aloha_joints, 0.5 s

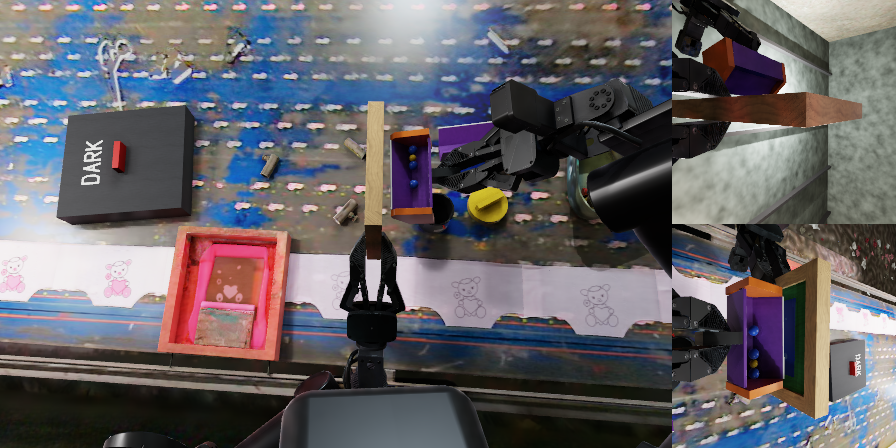R joints -52 -49 33 -118 -15 55 82, 439 -106 320, 0 66 -75, 100 2 2, 14. L joints 11 15 -48 -101 152 28 -59, 347 6 273, 87 0 50, 0 100 0, 24. Camera 153 -3 1015, 28 9 -95, 4 -100 -8
[0.195, 0.264, -0.846, -1.766, 2.647, 0.489, -1.028, 0.23, -0.914, -0.847, 0.584, -2.058, -0.269, 0.953, 1.434, 0.14]

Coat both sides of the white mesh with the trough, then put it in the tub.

[0.198, 0.266, -0.843, -1.767, 2.648, 0.488, -1.030, 0.00, -0.674, -1.015, 0.474, -1.912, -0.301, 0.599, 1.434, 0.00]
